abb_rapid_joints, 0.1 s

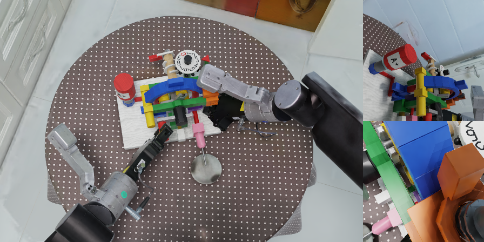R joints 64 35 -89 -69 45 18 35, 504 -43 25, 19 63 -75, 96 -27 1, 0. L joints 10 26 30 -119 -85 1 27, 417 52 124, 83 -42 -37, 13 -49 86, 16. Camera 123 -6 1075, 32 2 -95, 6 -100 0
T_ROB_R: MoveAbsJ [63.5,35.0,-88.7,-68.6,45.0,18.3,34.5], vmax, fine, tool0;
T_ROB_R: g_MoveTo 0.0;
T_ROB_L: MoveAbsJ [9.6,25.5,30.3,-118.7,-85.4,0.6,27.3], vmax, fine, tool0;
T_ROB_L: g_MoveTo 16.0;

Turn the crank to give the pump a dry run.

T_ROB_R: MoveAbsJ [63.1,34.9,-89.2,-68.4,44.8,19.0,34.6], vmax, fine, tool0;
T_ROB_L: MoveAbsJ [8.0,24.5,30.6,-121.2,-85.5,1.2,31.0], vmax, fine, tool0;
T_ROB_L: g_MoveTo 0.0;
